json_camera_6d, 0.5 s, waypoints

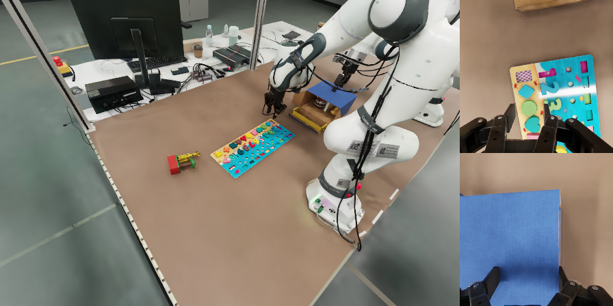R 640 -377 1251, -24 75 62, 71 -30 64, 80. L 219 -204 1085, -4 65 76, 55 65 -53, 44. Camera 752, 8 -66 -75
{"right": {"position": [0.640, -0.377, 1.251], "rotation": [-0.662, -0.592, 0.460, 0.710, -0.297, 0.639], "gripper": 0.080}, "left": {"position": [0.219, -0.204, 1.085], "rotation": [0.836, -0.394, 0.381, 0.546, 0.651, -0.526], "gripper": 0.044}}

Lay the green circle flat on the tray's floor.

{"right": {"position": [0.641, -0.374, 1.255], "rotation": [-0.664, -0.588, 0.462, 0.710, -0.299, 0.638], "gripper": 0.080}, "left": {"position": [0.193, -0.203, 1.077], "rotation": [0.739, -0.470, 0.483, 0.671, 0.586, -0.455], "gripper": 0.043}}
